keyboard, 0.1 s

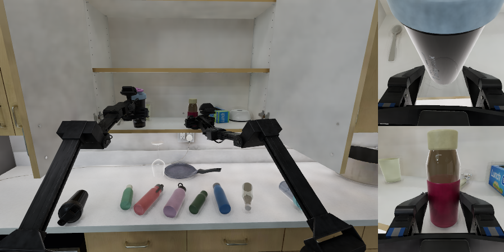R 22 228 1047, -34 -14 93, 94 0 34, 52. L -267 231 1024, 3 42 91, 100 -1 -3, 67. Camera 627, 0 25 97, 100 0 0

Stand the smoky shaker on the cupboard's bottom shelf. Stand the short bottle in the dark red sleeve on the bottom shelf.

R> z13
